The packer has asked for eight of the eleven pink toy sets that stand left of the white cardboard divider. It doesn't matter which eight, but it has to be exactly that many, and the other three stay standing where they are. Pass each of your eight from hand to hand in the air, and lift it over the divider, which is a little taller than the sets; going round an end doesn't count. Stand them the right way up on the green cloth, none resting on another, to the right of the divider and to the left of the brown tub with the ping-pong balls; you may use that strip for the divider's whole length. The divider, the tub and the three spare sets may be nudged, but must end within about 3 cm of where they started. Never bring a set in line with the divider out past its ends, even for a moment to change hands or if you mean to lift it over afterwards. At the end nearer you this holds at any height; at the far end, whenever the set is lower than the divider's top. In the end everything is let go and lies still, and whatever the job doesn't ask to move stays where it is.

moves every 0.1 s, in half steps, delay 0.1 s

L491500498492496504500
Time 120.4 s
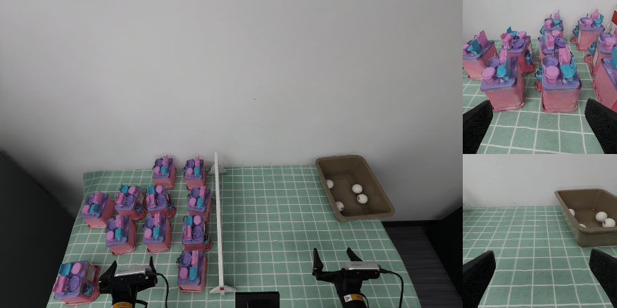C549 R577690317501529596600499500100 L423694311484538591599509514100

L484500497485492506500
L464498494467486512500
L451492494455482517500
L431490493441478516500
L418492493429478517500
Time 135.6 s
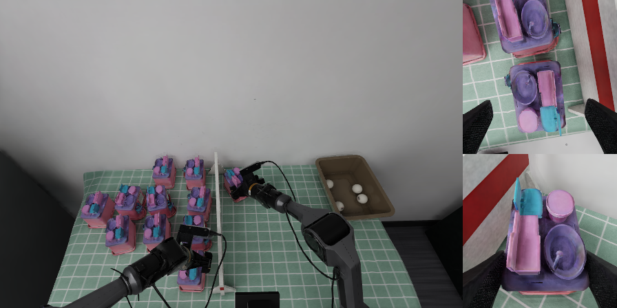C549 R507710392463567564587500549080 L466696312502597525599502485099

R500500500500500500517 L497550503482484500500
R501502498 L496568505477478499500
R503504497 L497572503483484499500
R503502497 L499566504491490498500
R503504497 L500550503497496497500
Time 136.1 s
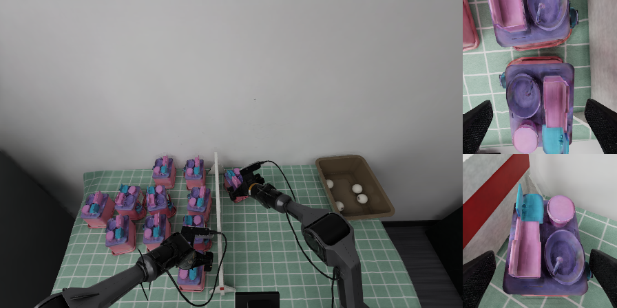C549 R506709392463567564587501549099 L465709312498599514600503494099

R503504497 L502536504
R501504498 L500520503
L499508502
hold
hold
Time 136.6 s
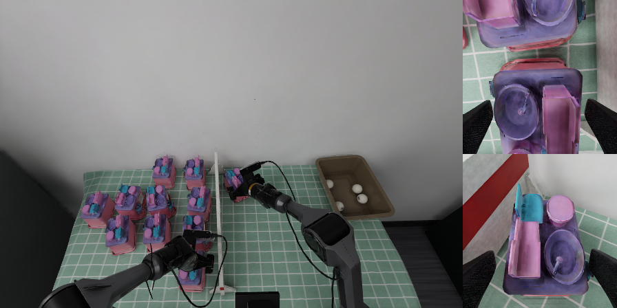C549 R506709392463567564587502549099 L465713313498599515600503493099

hold
R506488489 L498500499498496499461
R511474480 L498500499498496499461
R519442464503500497500 L500500500500498500476
R525412451 L500498497500498497484
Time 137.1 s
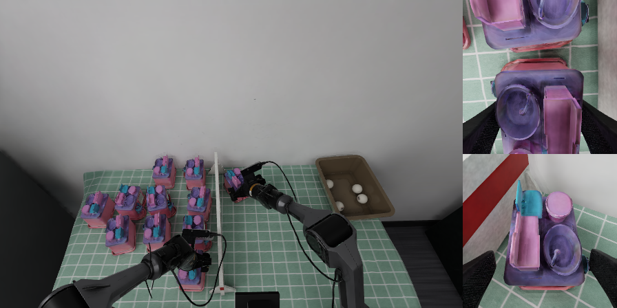C549 R508707389464568564587500549099 L465713313498599515600503494077

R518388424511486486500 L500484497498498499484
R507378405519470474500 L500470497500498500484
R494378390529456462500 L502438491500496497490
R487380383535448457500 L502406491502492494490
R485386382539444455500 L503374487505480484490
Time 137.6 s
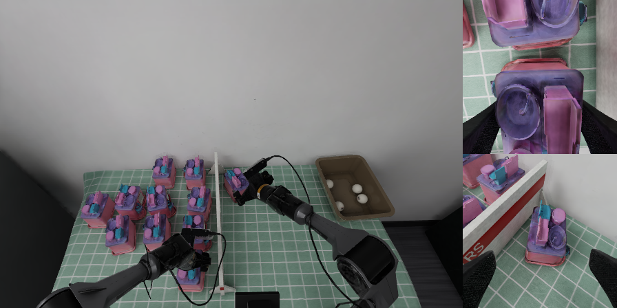C549 R511684374463565566578483561099 L465709313498599514600502495077

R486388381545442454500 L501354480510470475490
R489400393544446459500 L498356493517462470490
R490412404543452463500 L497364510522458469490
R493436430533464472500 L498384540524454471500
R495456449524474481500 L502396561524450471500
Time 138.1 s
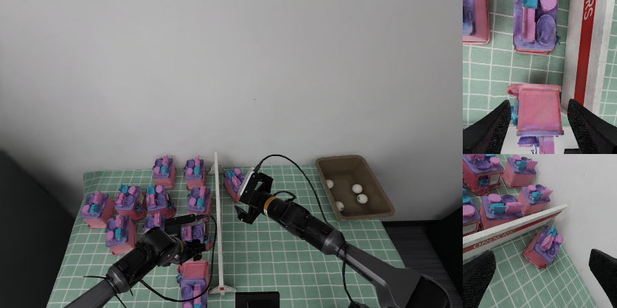C549 R508660350453555569539443573099 L466681314512595527597482519061

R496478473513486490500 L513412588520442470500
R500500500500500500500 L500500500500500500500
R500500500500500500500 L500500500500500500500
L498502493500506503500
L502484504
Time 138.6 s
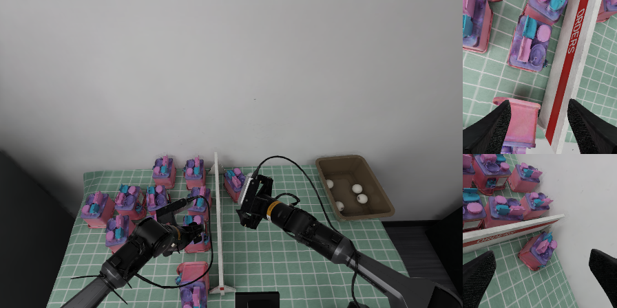C549 R508657348452554569534439572099 L466675320514593533591475532061

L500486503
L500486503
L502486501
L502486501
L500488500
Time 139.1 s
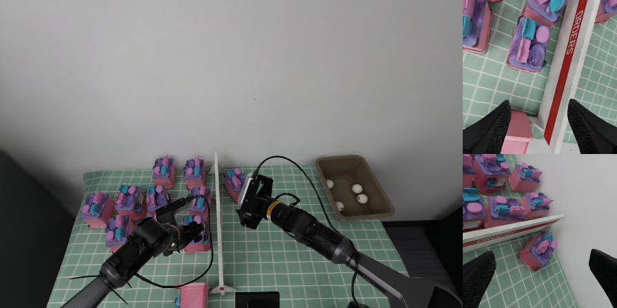C549 R508657348452554569534439572099 L467674320515593534591474532061

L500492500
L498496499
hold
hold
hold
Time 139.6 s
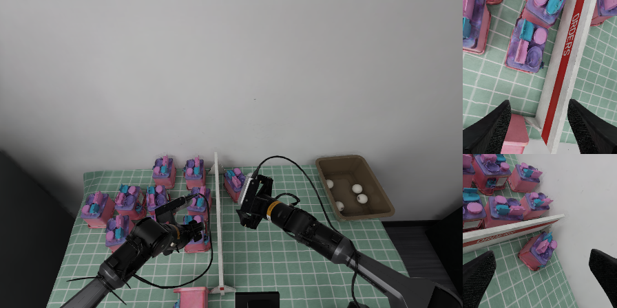C549 R508657348452554569534439572099 L467673320515592535591473532061

hold
L503508487496500502540
L506514474495502503540
L512530448492506506525
L514546426490510510505
L514562403487514513500
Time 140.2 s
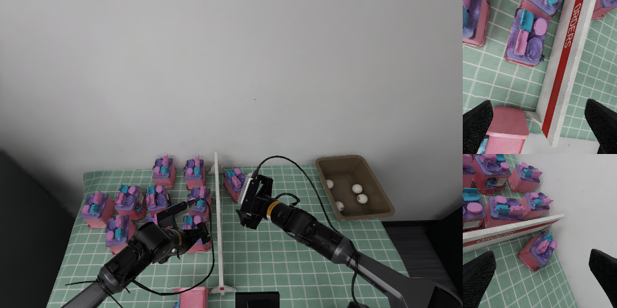C549 R508657348452554569534439572099 L469675315516593533591474531099

L516570389487516513500
L513572382489520514500
L509570381489522514500
L504566384490524515500
L500562386493526515500
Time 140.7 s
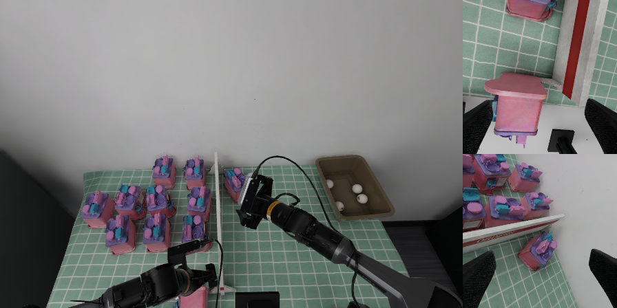C549 R508657348452554569534439572099 L473689289512597521597484518099

L494554402496524515500
L492546418497520513500
L491534444498516512500
L492526460501512511500
L492520481504508508500
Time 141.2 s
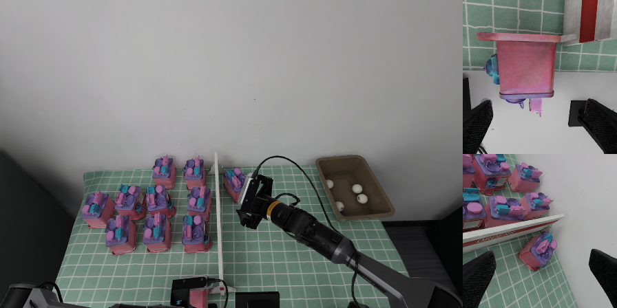C549 R508657348452554569534439572099 L473695273511598516599488505099

L494516492502504507500
L493514499502502507500
L494512501503502505500
L493512502503502505500
L493512502502502507500
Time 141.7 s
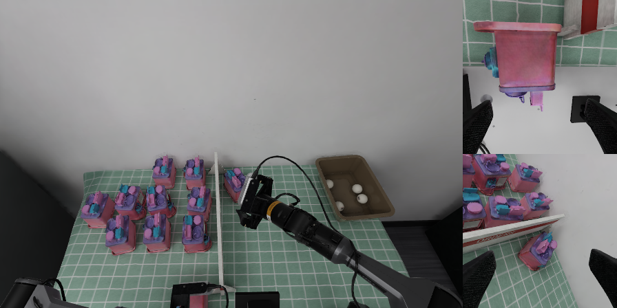C549 R508657348452554569534439572099 L473696271510598517599489504099

L496510502503502505500
L499506502
hold
hold
hold
